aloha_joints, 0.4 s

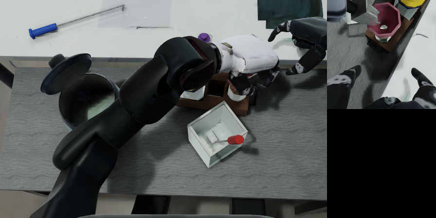R joints -82 -51 111 14 41 -6 -4, 519 -170 74, -19 40 -90, 89 46 2, 73, tips -1 87 171, -5 176 179, -10 98 117, -31 99 119, -48 100 120. L joints -58 4 -35 13 38 2 -55, 437 -122 107, -25 -17 -95, 52 -85 1, 12, tips -7 114 157, -7 155 165, 8 110 110, 33 113 109, 41 115 111. Camera 148 -3 849, 31 9 -95, 5 -100 -8
[-1.017, 0.064, -0.606, 0.227, 0.664, 0.040, -0.965, 0.14, -0.007, 0.114, 0.157, -0.007, 0.155, 0.165, 0.008, 0.110, 0.110, 0.033, 0.113, 0.109, 0.041, 0.115, 0.111, -1.430, -0.890, 1.943, 0.251, 0.714, -0.105, -0.071, 0.82, -0.001, 0.087, 0.171, -0.005, 0.176, 0.179, -0.010, 0.098, 0.117, -0.031, 0.099, 0.119, -0.048, 0.100, 0.120]

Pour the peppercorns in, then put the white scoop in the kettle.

[-1.023, 0.070, -0.610, 0.221, 0.666, 0.052, -0.968, 0.00, -0.007, 0.114, 0.157, -0.007, 0.155, 0.165, 0.008, 0.110, 0.110, 0.033, 0.113, 0.109, 0.041, 0.115, 0.111, -1.430, -0.890, 1.943, 0.251, 0.714, -0.105, -0.071, 0.88, -0.001, 0.087, 0.171, -0.005, 0.175, 0.179, -0.010, 0.098, 0.117, -0.031, 0.099, 0.119, -0.048, 0.100, 0.120]
